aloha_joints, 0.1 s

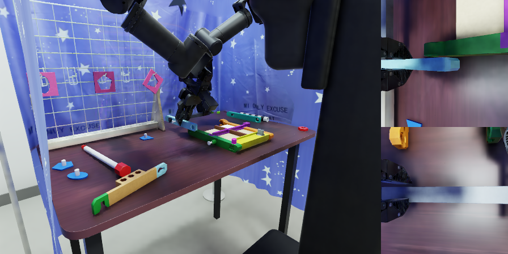R joints 84 -163 -56 -86 -54 52 33, 474 -103 55, 0 -5 -100, 100 1 0, 26. L joints -88 31 -134 -120 -56 27 -63, 397 80 55, 51 0 -86, 0 100 0, 16. Camera -332 594 281, 76 -59 -27, -61 -79 -1
[-1.533, 0.541, -2.338, -2.101, -0.969, 0.472, -1.102, 0.15, 1.474, -2.837, -0.982, -1.494, -0.950, 0.903, 0.573, 0.24]

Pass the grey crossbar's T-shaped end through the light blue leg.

[-1.507, 0.540, -2.345, -2.073, -0.983, 0.481, -1.073, 0.00, 1.503, -2.849, -0.979, -1.466, -0.940, 0.889, 0.566, 0.00]
